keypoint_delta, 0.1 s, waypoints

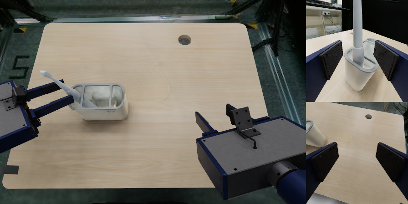R 134 377 123, -17 72 68, 97 -1 25, 62. L -223 434 201, 80 25 54, 58 -16 -80, 50. Camera 579, 1 93 38, 100 -1 0

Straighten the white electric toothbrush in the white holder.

R498499501506500503498499500 L502502502491502510509497486
